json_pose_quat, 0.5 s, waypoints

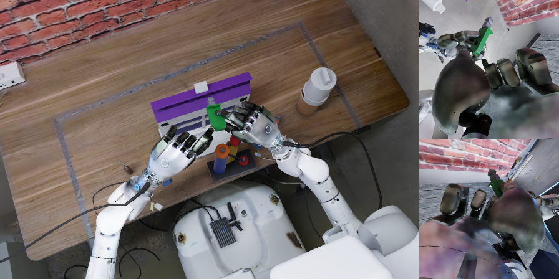R 420 8 430, 51 86 5, -17 16 -97, 9, tips 44 -150 235, 44 -168 235, 32 -140 150, 53 -143 142, 67 -149 120. L 378 44 443, 28 -94 -19, 16 -15 97, 30, tips -8 145 238, -6 187 236, 4 149 142, 22 153 132, 41 163 118. Camera 101 162 1357, 28 -12 -95, -39 -92 0
{"right": {"position": [0.420, 0.008, 0.430], "rotation": [0.717, -0.637, 0.258, -0.113], "gripper": 0.009, "thumb": [0.044, -0.150, 0.235], "index": [0.044, -0.168, 0.235], "middle": [0.032, -0.140, 0.150], "ring": [0.053, -0.143, 0.142], "little": [0.067, -0.149, 0.120]}, "left": {"position": [0.378, 0.044, 0.443], "rotation": [0.632, 0.757, 0.156, 0.057], "gripper": 0.030, "thumb": [-0.008, 0.145, 0.238], "index": [-0.006, 0.187, 0.236], "middle": [0.004, 0.149, 0.142], "ring": [0.022, 0.153, 0.132], "little": [0.041, 0.163, 0.118]}}

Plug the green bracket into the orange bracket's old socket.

{"right": {"position": [0.420, 0.013, 0.420], "rotation": [0.684, -0.673, 0.252, -0.121], "gripper": 0.000, "thumb": [0.044, -0.151, 0.235]}, "left": {"position": [0.388, 0.105, 0.436], "rotation": [0.607, 0.757, 0.237, 0.035], "gripper": 0.034, "thumb": [-0.008, 0.146, 0.238], "index": [-0.006, 0.186, 0.236]}}
